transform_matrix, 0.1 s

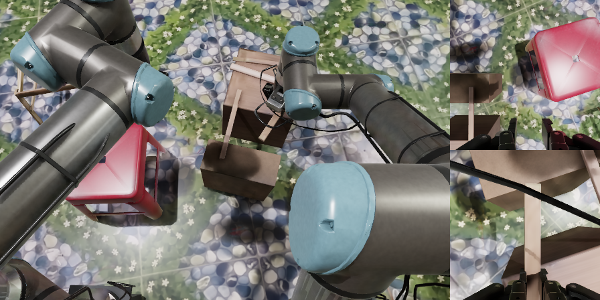R 589 -171 296, 0 0 -100, 52 85 0, 17. L 503 178 523, 0 1 -100, 22 98 1, 34. Camera 124 -25 1156, 36 2 -93, 3 -100 -1
right matrix: -0.853 0.522 -0.001 0.589 0.522 0.853 0.001 -0.171 0.001 0.001 -1.000 0.296; gripper: 0.017
left matrix: -0.976 0.217 0.001 0.503 0.217 0.976 0.008 0.178 0.001 0.008 -1.000 0.523; gripper: 0.034

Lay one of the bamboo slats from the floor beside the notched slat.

right matrix: -0.966 0.258 0.001 0.556 0.258 0.966 -0.006 -0.066 -0.003 -0.006 -1.000 0.289; gripper: 0.000
